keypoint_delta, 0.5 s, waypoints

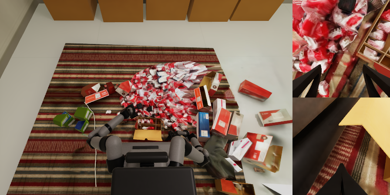R 182 1399 324, -81 48 -34, -38 1 92, 0. L -96 1314 560, 28 91 32, 43 18 -89, 70. Camera 1460, 1 88 47, 100 -1 0

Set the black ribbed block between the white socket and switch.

R500500500502500496498500504 L607545554526486511549478508
